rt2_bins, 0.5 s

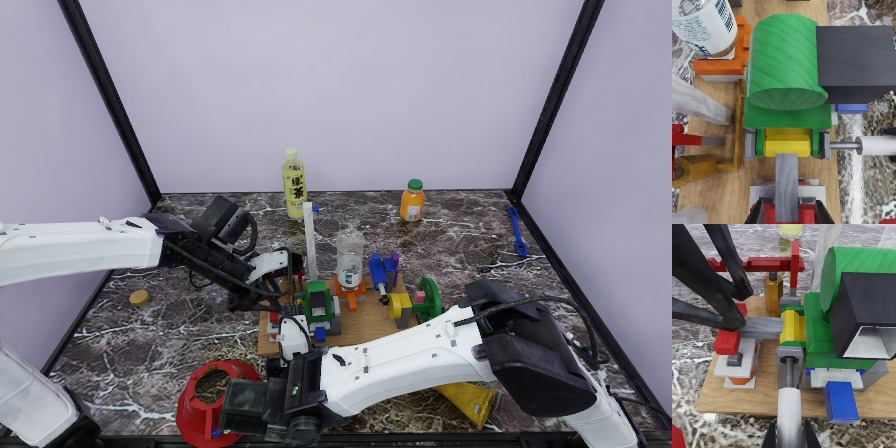R 160 65 79, 87 10 -48, 11 -99 0, 14. L 241 116 105, 7 -59 -80, -99 -12 0, 29. Camera -171 -6 653, 76 1 -65, 0 -100 -1

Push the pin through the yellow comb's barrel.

0 132 128 127 128 128 128 255 128 128 128 128 128 128 176
